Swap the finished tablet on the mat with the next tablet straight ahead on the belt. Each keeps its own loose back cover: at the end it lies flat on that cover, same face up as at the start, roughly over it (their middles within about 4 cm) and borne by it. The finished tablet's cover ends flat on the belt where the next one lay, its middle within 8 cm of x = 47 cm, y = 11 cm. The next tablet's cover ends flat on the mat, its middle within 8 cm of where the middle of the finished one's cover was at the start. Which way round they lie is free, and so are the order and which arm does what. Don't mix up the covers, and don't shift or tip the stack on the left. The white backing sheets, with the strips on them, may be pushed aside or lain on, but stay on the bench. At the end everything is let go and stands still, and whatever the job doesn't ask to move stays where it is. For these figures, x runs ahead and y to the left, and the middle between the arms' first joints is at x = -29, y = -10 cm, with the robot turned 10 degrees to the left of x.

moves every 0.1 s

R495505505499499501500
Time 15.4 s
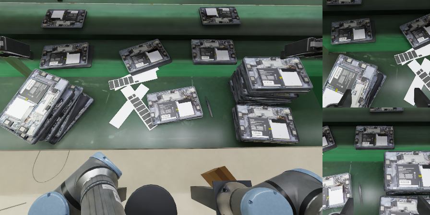C566 R591584326499586551600500502088 L407586325499587548600500501088

R483521516496497502500
R465546533491495505500
R445576549485492508500
R428608559480489511500
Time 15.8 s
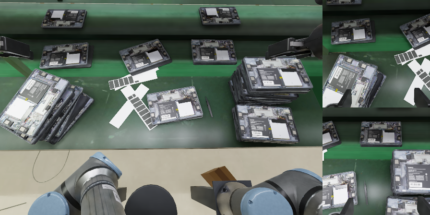C566 R583593333494589545600504506088 L407586325499587548600500501088

R439593548483491509500
R432614546480489511500
R451586531485492508500
R442609528482491511500
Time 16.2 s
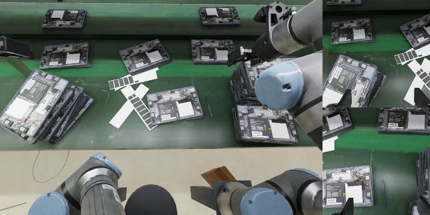C566 R568617344483594530598513512088 L407586325499587548600500501088

R437629520479490514500
R449608514482492512500
R447622505480492514500
R450624494479493514500
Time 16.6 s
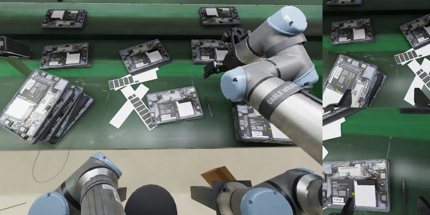C566 R554645349472595513595526516088 L407586325499587548600500501088

R462598492484495511500
R465596485484495511500
R471584481486496510500
R477568482488497509500
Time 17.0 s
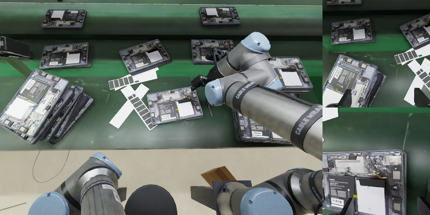C566 R545669346462593499591537516088 L407586325499587548600500501088

R484548486491498506500
R490529491495499504500
R495516495497499502500
R498508498
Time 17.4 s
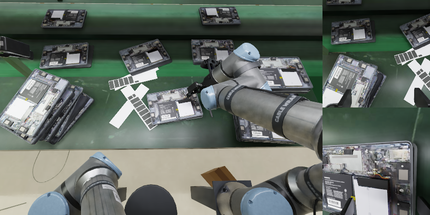C566 R542678343459591493590542515088 L407586325499587548600500501088

R499504499
hold
hold
hold
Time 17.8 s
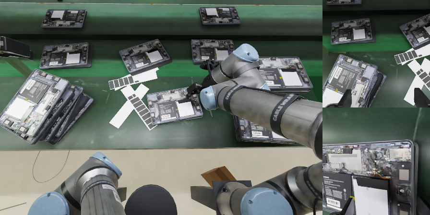C566 R542679343458591493589542515088 L407586325499587548600500501088

L501504504500500499500
L506514515499500496500
L515531532498500492500
L529553550496501486500
L549577565494501482500
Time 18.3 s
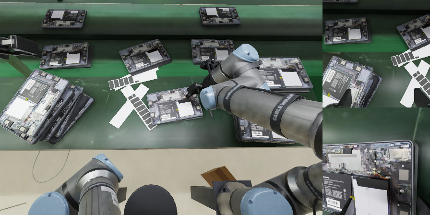C566 R542679343458591493589542515088 L410592331504588547600494501088

L573601573491501478500
L564585557492500482500
L586600553489500481500
L568575535491500486500
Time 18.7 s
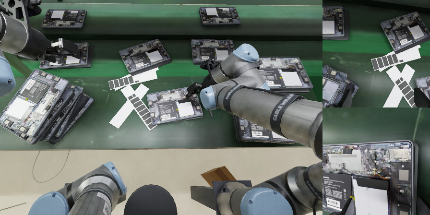C566 R542679343458591493589542515088 L426614347519589541598478501088

L591594530488500485500
L572572519490500489500
L597593511486500487500
L576572504489500490500
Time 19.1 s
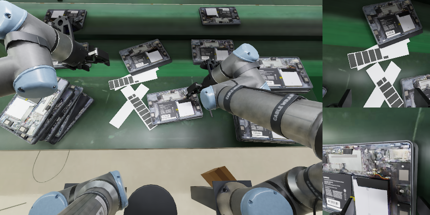C566 R542679343458591493589542515088 L446633353529590532595468504088

L599591493486500489500
L577570491489500492500
L594585477486500491500
L602592463483500492500
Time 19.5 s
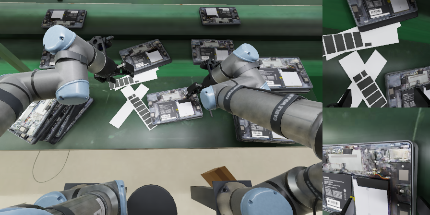C566 R542679343458591493589542515088 L467653351536590523592461508088

L583575466486500494500
L583575457485500495500
L573566455487500496500
L559554460489500497500
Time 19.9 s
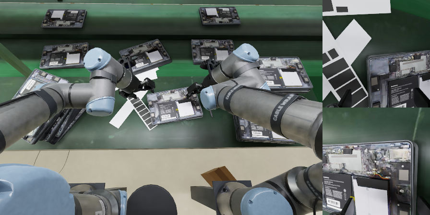C566 R542679343458591493589542515088 L487671341540591512590458513088

L541538470492500498500
L525523481495500499500
L513512489
L506506495
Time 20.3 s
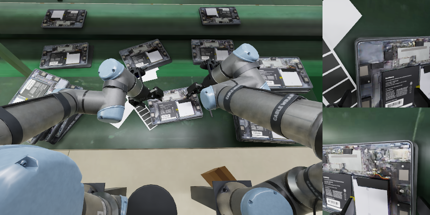C566 R542679343458591493589542515088 L494678336541591507590458515088

L503503497
L502502499
hold
hold
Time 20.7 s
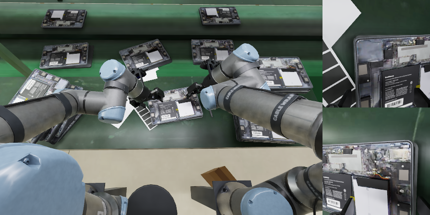C566 R542679343458591493589542515088 L495679335541591507590458515088

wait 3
R500505500 L501505501
R500511501 L503511502
R500516501 L504516502
R500519502 L506519502
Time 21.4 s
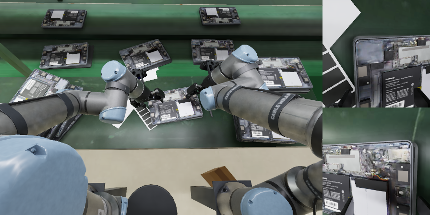C566 R542681343458591493589542515088 L496681335541591507590458515088

R500519502 L506520502
R500519502 L506520502
R501517501 L505519502
R501514501 L504516502
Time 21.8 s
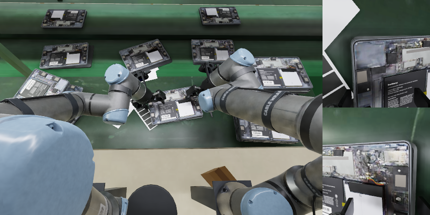C566 R542685343458591493589542515088 L497685336542591507589458515088

R500511501 L504512502
R498508500 L504509501
R498505500 L503506501
R498503500 L502503501
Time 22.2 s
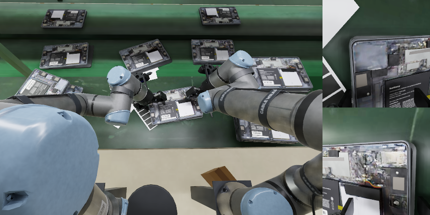C566 R542687344458591493589542515088 L498688336542591506589458515088

R498502500 L501502501
R498501500 L501500501
hold
hold
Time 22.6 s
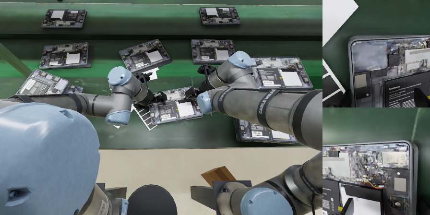C566 R541688344458591493589542515088 L499688336541591506590458515088

R498500500 L502500502
R496500499 L504500502
R496499499 L504500501
R496499499 L504499501
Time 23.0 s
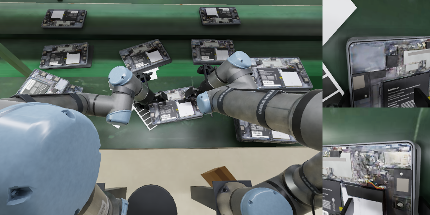C566 R541688343458591493589542515088 L499688337541591507590458515088

R497498499 L504498500
R497497500 L504497500
R497495500 L504495500
R497493500 L504493500
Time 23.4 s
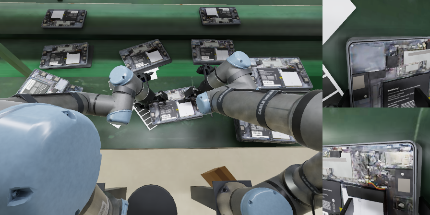C566 R541688343459591493590542515088 L499688337541591506590459516088

R497490500 L503491500
R496488500 L503488500
R496483500 L503484500
R496479500 L503480500
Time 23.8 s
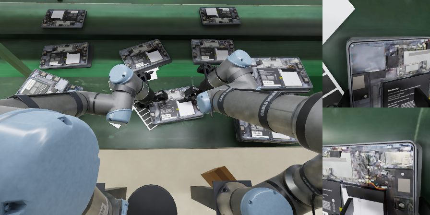C566 R541686343459591493590542515088 L499686337541591506590459516088

R496482500 L503482500
R497486501 L503486500
R497490501 L503491500
R497493501 L503494500
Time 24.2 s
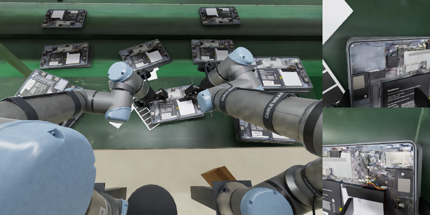C566 R541683343459591493590542515088 L499683337540591506590459516088

R497495501 L503495500
R497496501 L503496500
R497496500 L503497500
R497496500 L503497500
R497496500 L503497500
R492496497500502501500 L498497499501502499500
R487497493500503501500 L493497497501503498500
R482497490500504501500 L488497495501504498500
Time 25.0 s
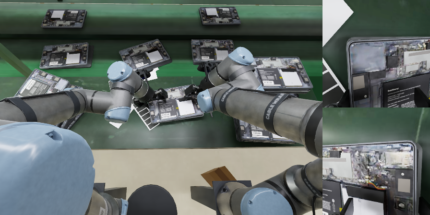C566 R540683343459591493590541513088 L498683337540591506590459515088

R479497488501504501500 L484498493500505498500
R477497487501505501500 L483497492500505498500
R477497487501505501500 L482498492500506499500
R476497486500505501500 L482498492500506499500
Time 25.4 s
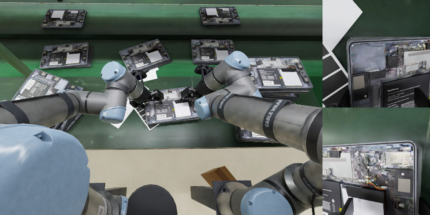C566 R535683339459591495591541510088 L494683335541591505590459511088

R476497486500505501500 L482498492500506499500
R481497489500504501500 L486498493500505499500
R481496489500503501500 L486498493500504499500
R480496489501503501500 L486498493500504498500
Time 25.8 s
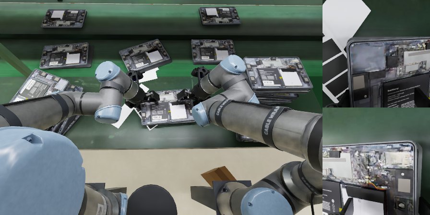C566 R531683336459591496591541506088 L489683334541591503591459507088

R479496488501504501500 L485498493500505498500
R478497487501504501500 L484498492500505498500
R477497487501505501500 L483498492500505499500
R477497487500505501500 L483498492500505499500
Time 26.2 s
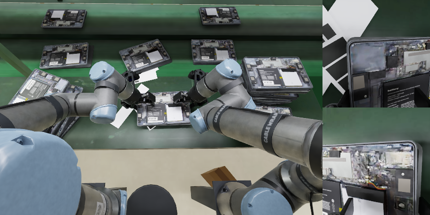C566 R526683333459591498591541503088 L485683332541591501591459504088

R476497487500505501500 L482498492500505499500
R476496487500505501500 L482499492500505499500
R480496490501503502500 L486499493500504499500
R480496490501503502500 L486499493500504499500
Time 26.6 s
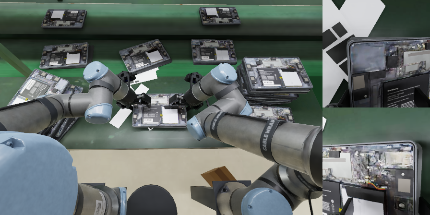C566 R522683330459591500591541499088 L480682331541591500591459500088

R480496489501503502500 L486499492500505499500
R479496488501504501500 L485499492500505499500
R478496488501504501500 L483499491500505499500
R477496487500505501500 L483499491500505499500
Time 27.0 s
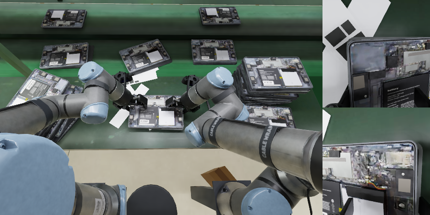C566 R518683327459591501591541496088 L476682330541591498591459497088

R476496487500505501500 L482500491500505499500
R476497487500505501500 L482500491500505499500
R477497487501504501500 L483500492500505499500
R477497488501504501500 L483500491500505499500
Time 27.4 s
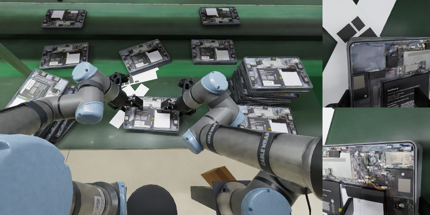C566 R513683324459591503591541492088 L471682328541591497591459493088

R477497488501504501500 L483501491500505499500
R477498488501505501500 L483501491499505499500
R476498487501505501500 L482502491499505499500
R476498487501505501500 L482502491499505499500
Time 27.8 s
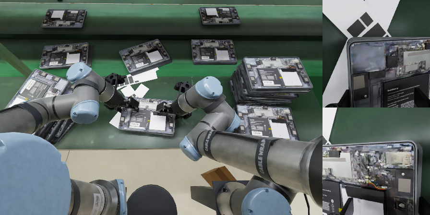C566 R508683321459591505590541488088 L467683327541591495590458489088

R476499487501505501500 L482502491500505499500
R476499487500505501500 L482502491500505499500
R478499488500504501500 L483502491500505499500
R478500488500504501500 L484502491500505499500
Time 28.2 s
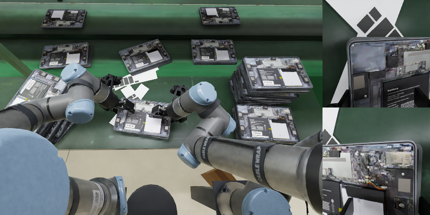C566 R503684318459591507590541484088 L462683325541591494590458485088

R478500488500504501500 L484503491500505499500
R478501488501504501500 L484504491499505499500
R478501488501504501500 L484504492499505499500
R479501489501504501500 L485504492499505499500
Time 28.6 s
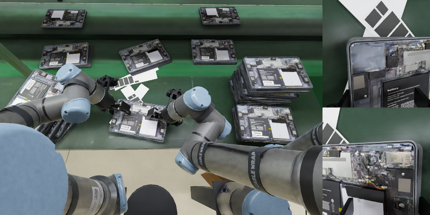C566 R498684315460591508589541481088 L457684324541591492589458482088

R480501490501504501500 L486504492499504499500
R482501491500504501500 L488504493500504499500
R483501492500503501500 L489503493500503499500
R485500493500503501500 L490503493500503499500
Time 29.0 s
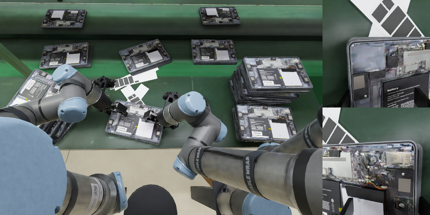C566 R494685312460591510589541478088 L454685323541591491588458479088

R486500493 L492503493
R487500494 L493503494499502499500
R489499495501502501500 L494502495
R490499496 L495502495499502500500
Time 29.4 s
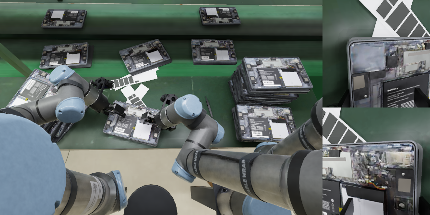C566 R492686311460591510588541477088 L452685322541591490588458477088

R491499497 L496502495
R493500498 L497503496
R494501499 L499504497
R496502499 L499505498
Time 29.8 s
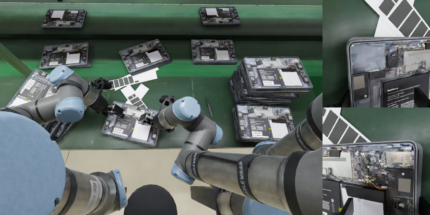C566 R490686310460591511588541476088 L450686321540591489588459476088

R498502500 L499505498
L500504498
R500501500 L499504498
R501501500 L499503498
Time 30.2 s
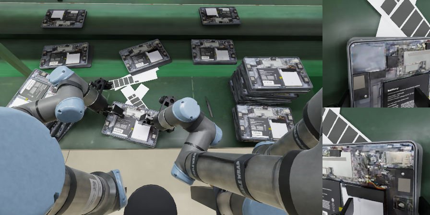C566 R490687310460591511588542476088 L450687321540591489588458476088

R502501500 L498503499
R503500500 L498501499
R504499499 L497500499
R504499499 L497499500
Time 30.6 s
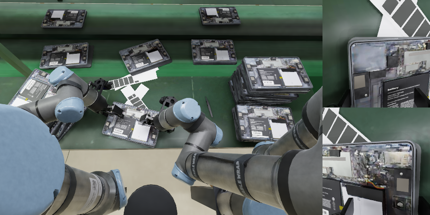C566 R491687309459591511588542476088 L450687321540591489588458476088

R504498500 L497499500
R504497500 L496498500
R504497500 L496498501
R504497500 L496498500
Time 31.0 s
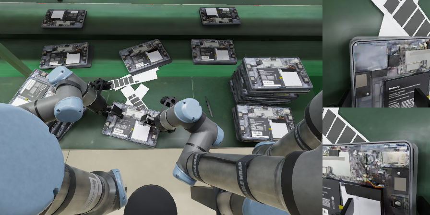C566 R491687309459591511588542477088 L449687321540591488588458476088

R504497500 L496497501
R503497500 L497498500
R503498500 L497498500
R502499500 L498499500
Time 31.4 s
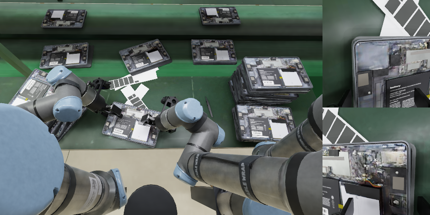C566 R492686309459591511588542477088 L448687321540591488588458476088

hold
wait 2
R503483500 L497483501
R505467499 L495467501
R505468499 L495468501
